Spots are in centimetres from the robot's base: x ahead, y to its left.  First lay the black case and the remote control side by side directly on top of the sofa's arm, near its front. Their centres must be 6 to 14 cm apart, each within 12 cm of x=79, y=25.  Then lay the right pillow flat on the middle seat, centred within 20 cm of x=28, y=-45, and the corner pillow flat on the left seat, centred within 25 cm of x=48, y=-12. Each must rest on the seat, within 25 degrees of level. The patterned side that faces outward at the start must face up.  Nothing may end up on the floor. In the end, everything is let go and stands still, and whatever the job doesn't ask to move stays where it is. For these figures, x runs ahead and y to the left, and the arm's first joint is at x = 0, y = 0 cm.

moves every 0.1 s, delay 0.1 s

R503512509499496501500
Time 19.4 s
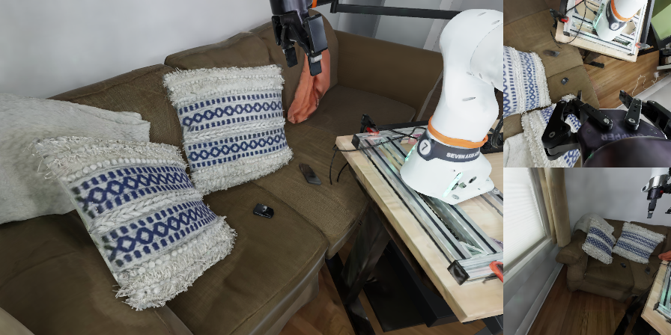C541 R528562390529595492536482409088e625467391

R506524518498492502500
R510543532496486505500
R513556542494482506500
R517564548493479507500
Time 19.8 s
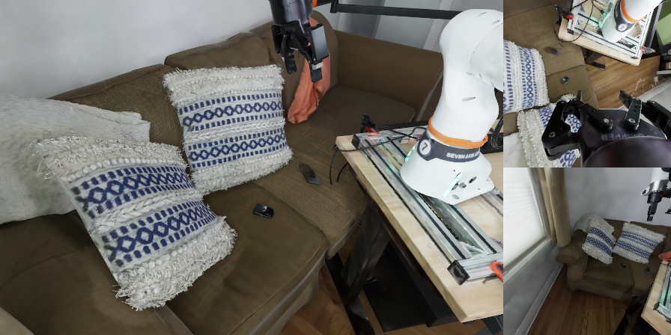C541 R530571396527596492546480414088e625467392

R518566549493478508500
R517566548493477508500
R517565546493477508500
R516565546494477508500
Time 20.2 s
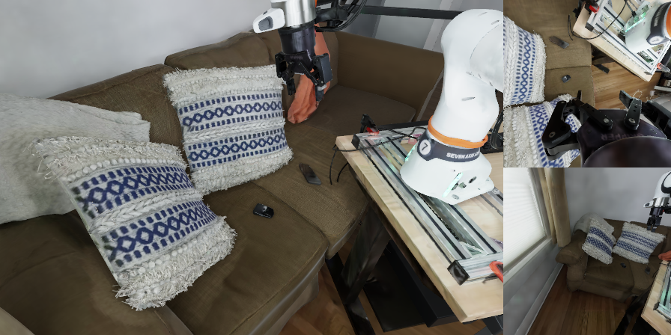C541 R536591411523597490565477427088e622467395

R515566547494477508500
R515566549494477508500
R515567550494476507500
R514567550494477507500
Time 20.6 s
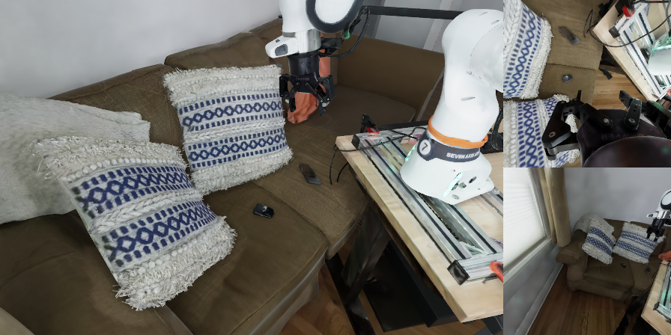C541 R541610424517598487581479446088e611468397

R513569550495477507500
R513570553496477506500
R514571555496477505500
R514571558497476505500
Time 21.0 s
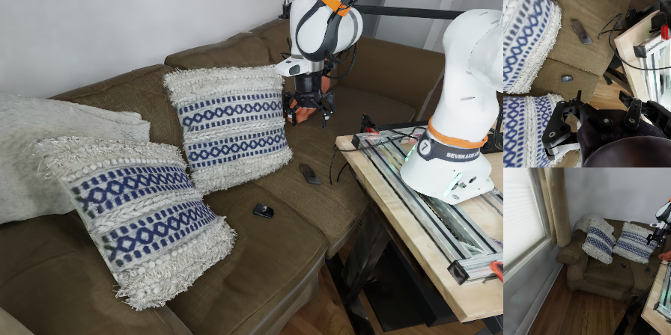C541 R547629436512598483593483466088e591473399

R511572558496476505500
R510573556495476505500
R509574555494476506500
R507574554494476507500e485558591
